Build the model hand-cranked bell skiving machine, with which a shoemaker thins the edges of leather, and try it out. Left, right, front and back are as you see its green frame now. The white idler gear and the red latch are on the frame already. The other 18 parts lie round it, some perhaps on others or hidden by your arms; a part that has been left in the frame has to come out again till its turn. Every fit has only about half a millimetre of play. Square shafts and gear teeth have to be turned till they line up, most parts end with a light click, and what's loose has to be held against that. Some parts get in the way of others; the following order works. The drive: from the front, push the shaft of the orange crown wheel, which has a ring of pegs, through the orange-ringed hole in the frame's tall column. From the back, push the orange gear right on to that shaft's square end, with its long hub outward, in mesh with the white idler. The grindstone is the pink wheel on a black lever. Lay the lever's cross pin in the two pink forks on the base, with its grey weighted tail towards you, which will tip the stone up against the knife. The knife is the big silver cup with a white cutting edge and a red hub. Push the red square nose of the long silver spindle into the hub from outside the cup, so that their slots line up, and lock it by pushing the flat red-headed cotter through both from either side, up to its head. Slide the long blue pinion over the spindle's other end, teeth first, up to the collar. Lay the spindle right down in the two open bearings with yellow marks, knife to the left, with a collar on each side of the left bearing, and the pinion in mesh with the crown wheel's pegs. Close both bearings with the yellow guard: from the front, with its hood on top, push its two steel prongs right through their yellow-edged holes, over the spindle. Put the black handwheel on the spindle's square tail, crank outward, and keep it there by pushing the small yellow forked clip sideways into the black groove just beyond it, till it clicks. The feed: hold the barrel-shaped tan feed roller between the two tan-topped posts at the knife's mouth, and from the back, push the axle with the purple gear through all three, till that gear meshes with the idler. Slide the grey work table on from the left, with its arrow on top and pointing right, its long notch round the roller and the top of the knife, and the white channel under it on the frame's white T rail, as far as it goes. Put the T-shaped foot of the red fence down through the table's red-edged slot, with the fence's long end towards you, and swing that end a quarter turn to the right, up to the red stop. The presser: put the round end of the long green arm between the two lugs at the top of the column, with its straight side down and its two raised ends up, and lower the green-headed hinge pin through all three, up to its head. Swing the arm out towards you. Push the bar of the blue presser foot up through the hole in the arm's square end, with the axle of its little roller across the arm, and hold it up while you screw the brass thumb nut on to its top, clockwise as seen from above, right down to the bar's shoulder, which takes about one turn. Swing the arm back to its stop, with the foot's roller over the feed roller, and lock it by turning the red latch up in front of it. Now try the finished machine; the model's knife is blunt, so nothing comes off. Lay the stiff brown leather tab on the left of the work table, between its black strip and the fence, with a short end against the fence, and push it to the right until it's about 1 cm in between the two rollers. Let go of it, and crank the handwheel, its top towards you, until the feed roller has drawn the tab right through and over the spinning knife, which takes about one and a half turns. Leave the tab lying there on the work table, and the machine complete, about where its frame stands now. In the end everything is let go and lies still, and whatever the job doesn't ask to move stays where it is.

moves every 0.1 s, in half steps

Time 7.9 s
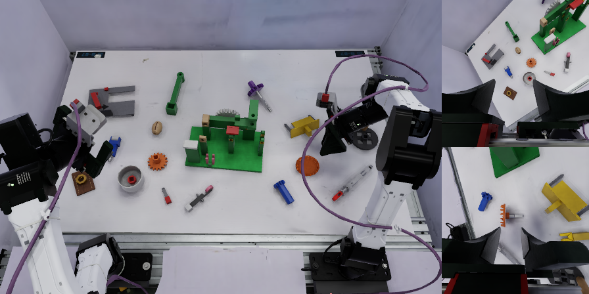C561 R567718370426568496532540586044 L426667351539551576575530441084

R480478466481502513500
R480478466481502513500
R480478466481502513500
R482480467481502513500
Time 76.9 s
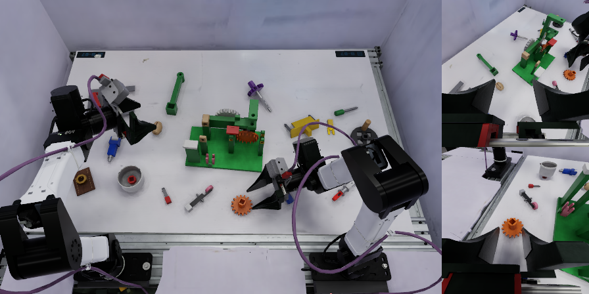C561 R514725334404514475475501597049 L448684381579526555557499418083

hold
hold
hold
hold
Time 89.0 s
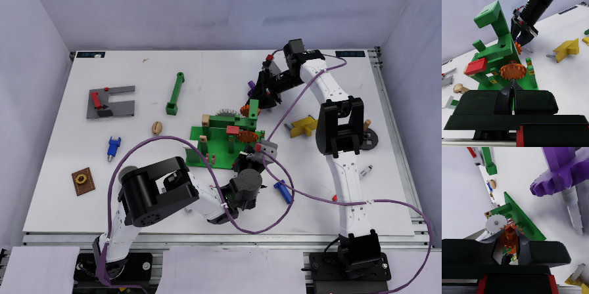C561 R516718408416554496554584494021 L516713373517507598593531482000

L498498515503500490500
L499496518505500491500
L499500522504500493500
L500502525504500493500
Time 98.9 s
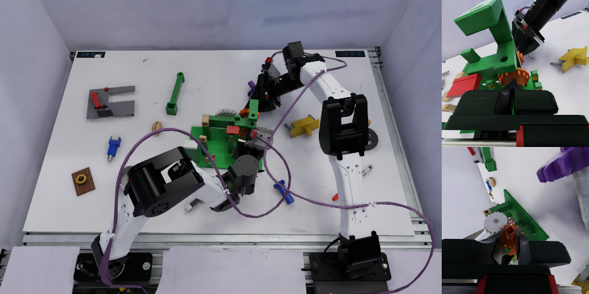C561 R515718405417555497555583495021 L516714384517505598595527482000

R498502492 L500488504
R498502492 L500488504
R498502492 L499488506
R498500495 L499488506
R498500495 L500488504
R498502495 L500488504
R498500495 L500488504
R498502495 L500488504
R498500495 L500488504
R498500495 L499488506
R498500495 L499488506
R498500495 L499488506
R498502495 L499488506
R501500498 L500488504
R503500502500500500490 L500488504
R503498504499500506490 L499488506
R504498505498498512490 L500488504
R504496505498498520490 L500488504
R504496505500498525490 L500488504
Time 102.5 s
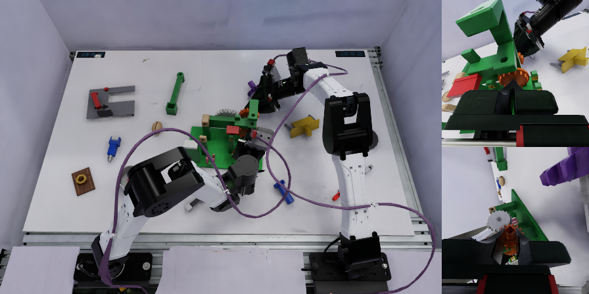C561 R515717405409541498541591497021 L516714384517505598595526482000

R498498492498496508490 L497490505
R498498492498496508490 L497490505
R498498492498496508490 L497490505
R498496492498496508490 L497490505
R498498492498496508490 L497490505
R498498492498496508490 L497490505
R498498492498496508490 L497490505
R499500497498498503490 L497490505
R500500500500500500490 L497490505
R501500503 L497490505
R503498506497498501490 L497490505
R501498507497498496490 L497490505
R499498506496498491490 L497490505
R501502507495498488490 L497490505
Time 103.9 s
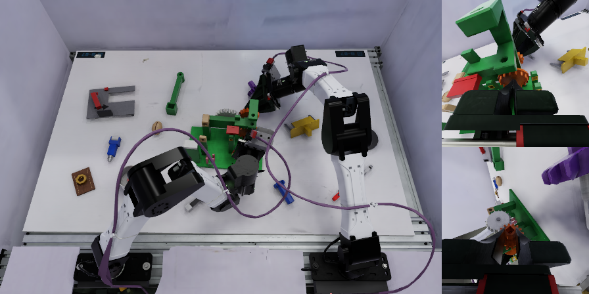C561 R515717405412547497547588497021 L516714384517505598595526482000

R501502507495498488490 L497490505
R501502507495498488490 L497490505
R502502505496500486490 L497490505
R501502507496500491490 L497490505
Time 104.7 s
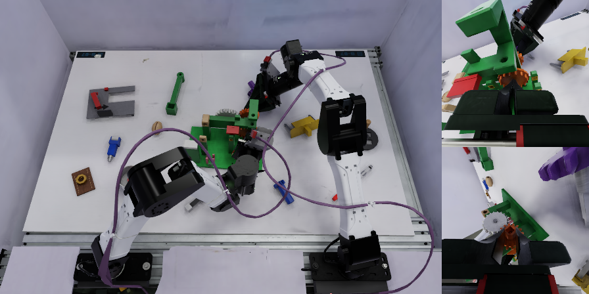C561 R515718404419559495559580495021 L516714384517505598595526482000

R501500507496500507490 L497490505
R500498512501502507490 L497490505
R500498512504502509490 L497490505
R501496510504502509490 L497490505
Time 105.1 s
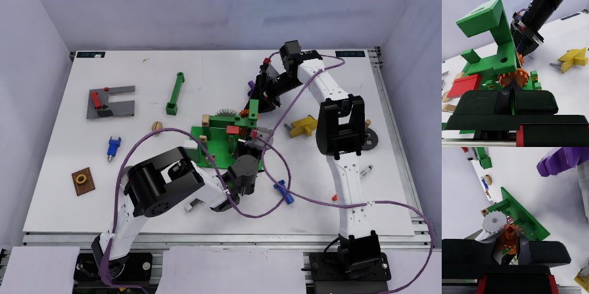C561 R515718404420559493559580493021 L516714384517505598595526482000

R501498507502502508490 L497490505
R499498506503502506490 L497490505
R498498503503500506490 L497490505
R500498504 L497490505
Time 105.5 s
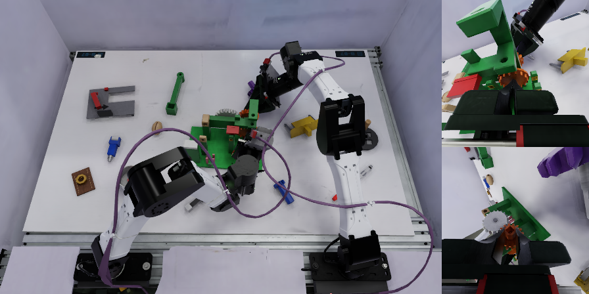C561 R515718404418557493558581493021 L516714384517505598595526482000

R501498503 L497490505
L497490505
R502498501 L497490505
R500498500 L497490505
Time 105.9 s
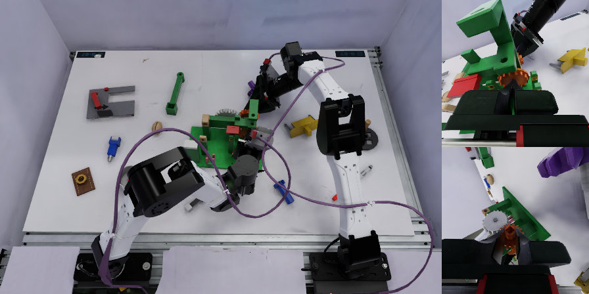C561 R515718403418556493557582493021 L516714384517505598595526482000

R501498498 L497492505
L497492505
R503496499505502496490 L497492505
R503496499506502494490 L497492505
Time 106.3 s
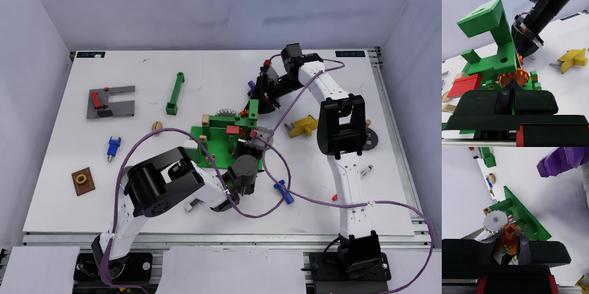C561 R514718403416554493554584492021 L516714384517505598595526482000

R503496499506502494490 L497492505
R502496501506502494490 L497492505
R502496505508502493490 L497492505
R502498505506502494490 L497492505
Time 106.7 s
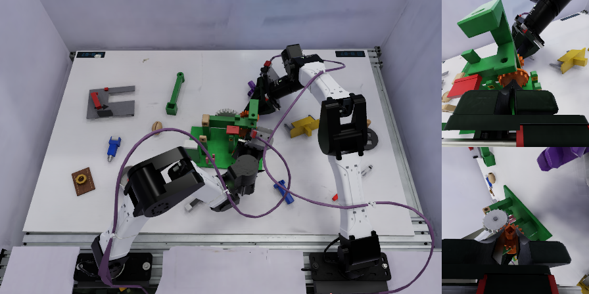C561 R515718402416554493555583492021 L516714384517505598595526482000

R502498505506502494490 L497492505
R502498505505500496490 L497492505
R502498505 L497492505
R502498505 L497492505
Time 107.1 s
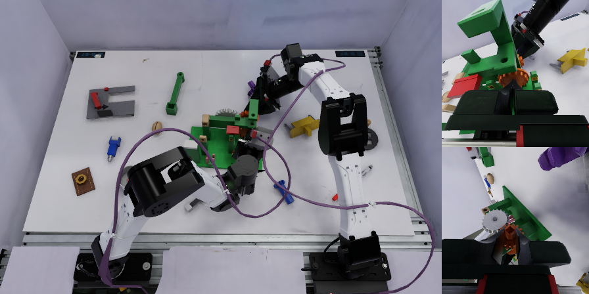C561 R515718402417556494556582492021 L516714384517504598595526482000

R502498505 L497492505
R502498505 L497492505
R502498505 L497492505
R502498505 L497492505
R500498504 L497492505
L497492505
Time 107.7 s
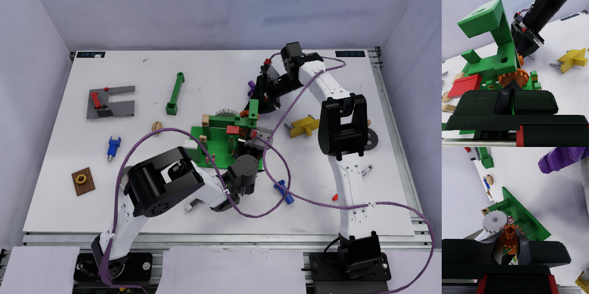C561 R515718403418557495558581493021 L516714384517504598595526482000

L497492505
L495492504
L497492505
R503498502501500510490 L495492504
R506498506503502515490 L495492504
R504498505502502524490 L497492505
R500496500501500531490 L495492504
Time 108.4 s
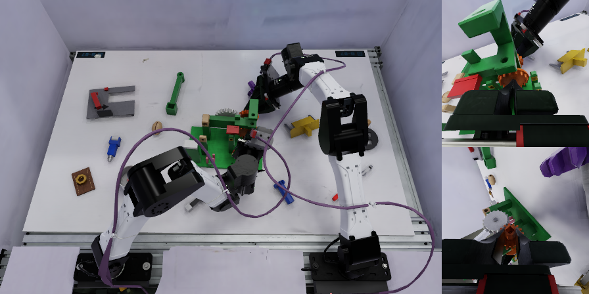C561 R514718403416553495554584495021 L516714384518504598595526482000

R500494500503500531490 L495492504
R500496500503500531490 L495492504
R500496500503500527490 L495492504
R500496500503500523490 L496492503
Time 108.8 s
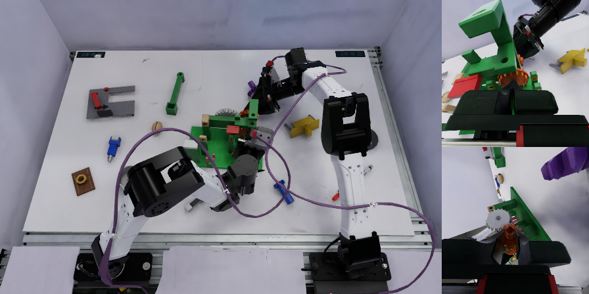C561 R514718404409542495542590495021 L516714384518504598595525482000

R500496500504500514490 L496492503
R503498499504500509490 L495492504
R503498499503500506490 L495494504
R503498499502500505490 L496494503
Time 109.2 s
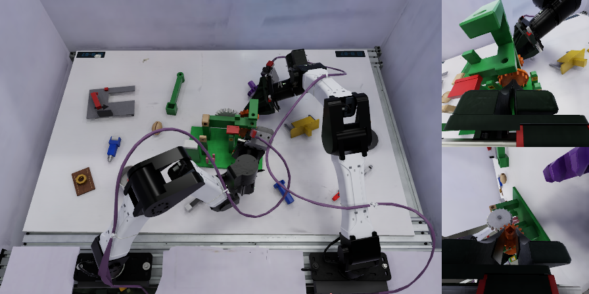C561 R514717404408539495539592496021 L516714384518504598595525482000

R500498496 L496494503
R498498495 L496494503
R498500492 L496494503
R496500491 L496494503
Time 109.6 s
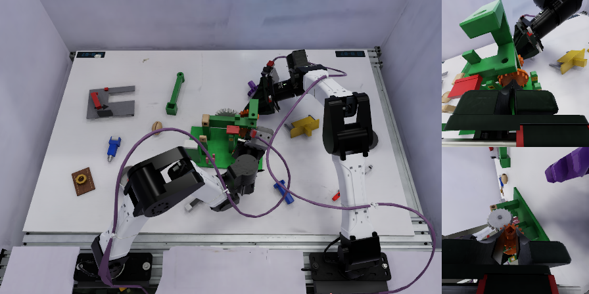C561 R514717404407537496537593497021 L516714384518504598595525482000

R497500489 L496494503
R497500489 L496494503
R500502488 L496494503
R499502486 L496494503
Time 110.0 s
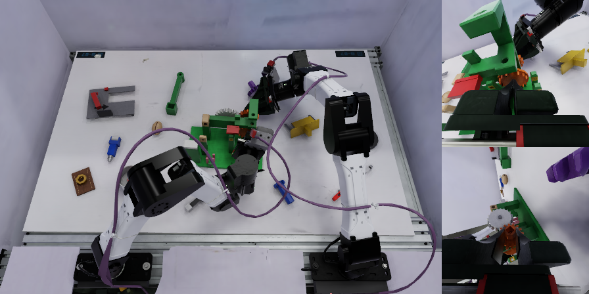C561 R514717404407537497537593498021 L516714384518504598595525482000

R500502484494498499490 L496494503
R498502483494498499490 L496494503
R498502478492498498490 L496494503
R498502476492498498490 L496494503
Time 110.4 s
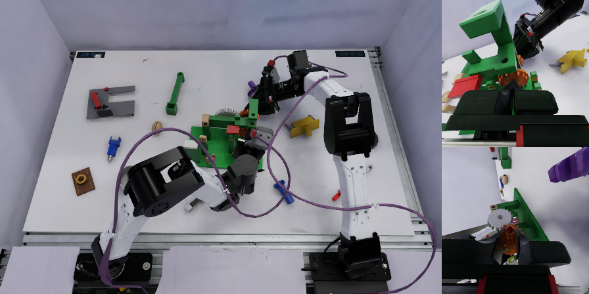C561 R514717404407537498537593500021 L516714384518504598595525482000

R498502471489498499490 L496494503
R496502470489498499490 L496494503
R496502470489498499490 L496494503
R496502470489498499490 L496494503
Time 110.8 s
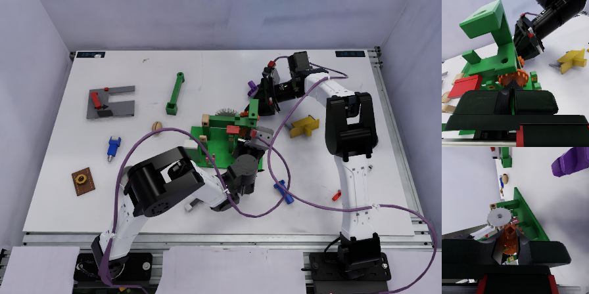C561 R514717402407536499536593501021 L516714384518504598595525482000

R494502467486496497490 L496494503
R492504466483496497490 L496494503
R491504463480496498490 L496494503
R490502460479496497490 L496494503
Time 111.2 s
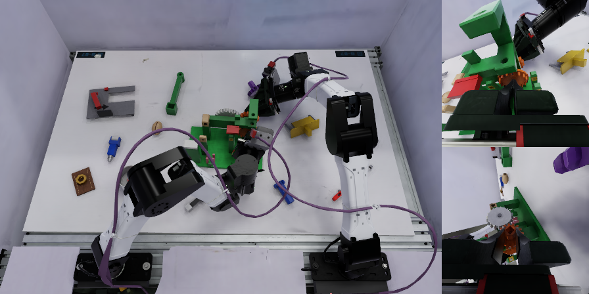C561 R514717402407536499536593501021 L516714384518504598595525482000

R489504457478494499490 L496494503
R488504456476494498490 L496494503
R488504456476494498490 L496494503
R488502456478494499490 L496494503
R488502456478494499490 L496494503
R489502459478494499490 L496494503
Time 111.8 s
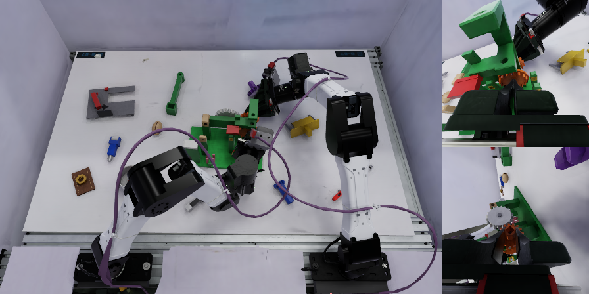C561 R514717401407536498537593499021 L516714384518504598595525482000

R488502461478494499490 L496494503
R492502470482496499490 L496494503
R493500475487496499490 L496494503
R492500477488496500490 L496494503
R492500477488496500490 L496494503
R492500477488496500490 L496494503
R497500485490498501490 L496496503
R501500489493498501490 L499496502
R503500495496500500490 L500498500
R504500497 L500498500500500500500
R504500500498500499490 L501500498
R505500498
R505500498
R505498498
R505500498 L501500489500500500514
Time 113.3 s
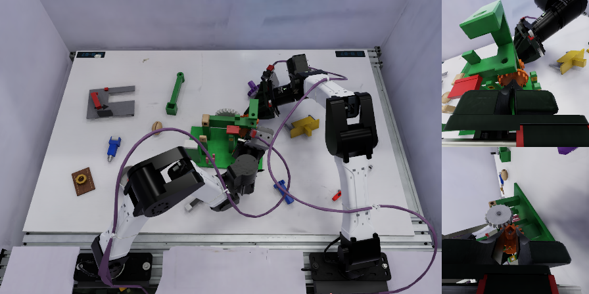C561 R514717399407537496537593497021 L516713384518504598595525482000

R505500498 L501500482500500500506
R504498500 L499500477500500500505
R503500499 L494502474
R501500498497500496490 L495504468
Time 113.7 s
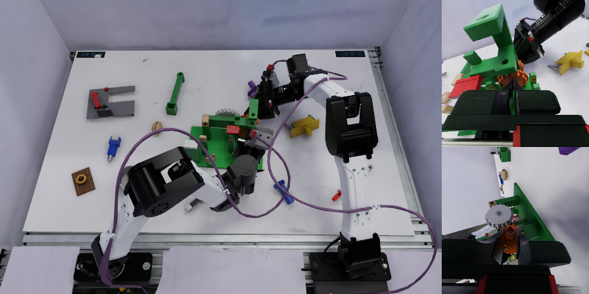C561 R514717399407537496537593497021 L517713384518503598595524481002

R499500497 L494506462
R497500498498500495490 L494508458
R497502496496500486490 L494510462497500505500
R499502497496500479490 L497512464496500507500
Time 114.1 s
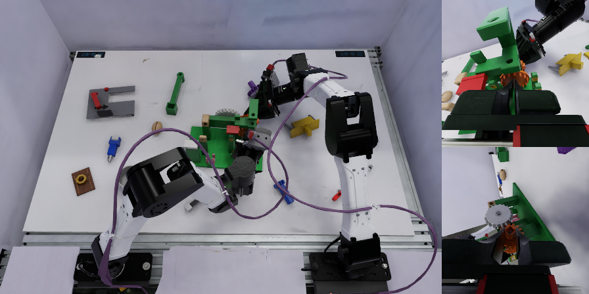C561 R514717399409541496541591497021 L516712383518502598596522482002

R498502499496500482490 L501514466496500507500
R499502497497500489490 L500516468495500509500
L500516468496500507500
L500516468495500509500
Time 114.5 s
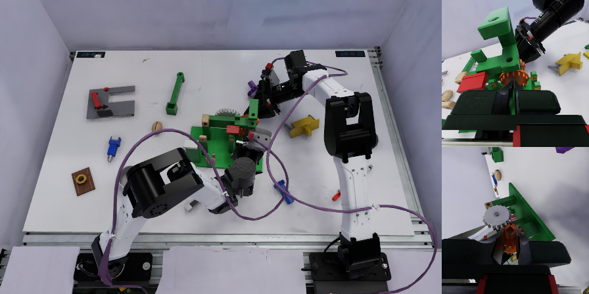C561 R514717399411546496546589497021 L516712382518502598596522482002

L500514472496500507500
R497500498 L498510483497500505500
L494508494
L495508502
